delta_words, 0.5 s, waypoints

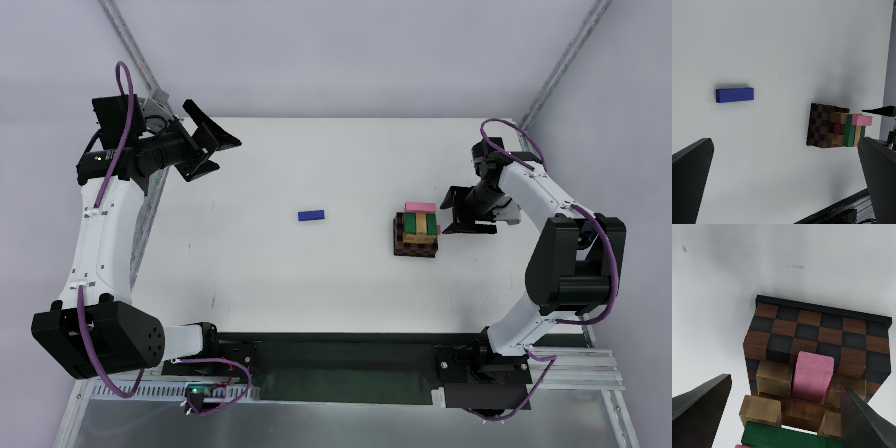R 278 762 432, -6 99 8, -6 8 -100, 69. L -240 553 475, 44 51 74, 69 -72 9, 92. Camera 852, -1 88 48, 100 1 0

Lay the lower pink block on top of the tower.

R left 9 down 26 near 16 tipnear 4 cw 1 open 1 L right 0 tipaway 0
